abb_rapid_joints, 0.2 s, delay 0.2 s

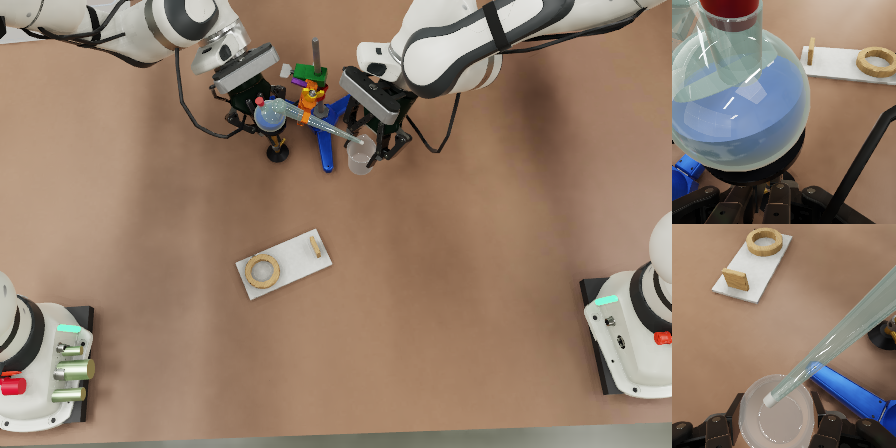R joints -8 44 52 -124 4 152 -98, 326 -63 64, -39 44 -81, 75 66 0, 58. L joints -7 44 -30 -104 -24 121 133, 373 106 61, -60 -36 -72, -52 86 0, 11. Camera -185 -6 1067, 34 0 -94, -5 -100 -2
T_ROB_R: MoveAbsJ [-8.3,43.8,52.4,-123.7,4.0,151.7,-98.4], vmax, fine, tool0;
T_ROB_R: g_MoveTo 58.3;
T_ROB_L: MoveAbsJ [-7.3,44.2,-30.5,-103.8,-24.1,120.6,133.4], vmax, fine, tool0;
T_ROB_L: g_MoveTo 11.5;

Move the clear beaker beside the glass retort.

T_ROB_R: MoveAbsJ [-8.4,43.4,52.5,-124.1,3.9,151.7,-98.4], vmax, fine, tool0;
T_ROB_R: g_MoveTo 17.8;
T_ROB_L: MoveAbsJ [-7.3,44.4,-30.5,-103.4,-24.0,120.4,133.3], vmax, fine, tool0;
T_ROB_L: g_MoveTo 0.2;
